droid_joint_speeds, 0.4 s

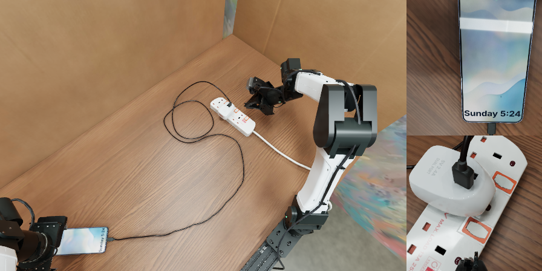R joints -45 117 79 -40 -44 -71, 380 -462 84, 61 37 -70, 53 -85 1, 0. L joints 1 118 102 -73 -4 -49, 407 271 130, 3 7 -100, 76 -65 -2, 91. Camera 147 0 773, 33 -32 -89, -69 -72 0

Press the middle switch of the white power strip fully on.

[0.04, 0.05, -0.03, 0.09, 0.01, 0.03, 1.00, 0.00, 0.00, 0.00, 0.00, 0.00, 0.00, 0.00]
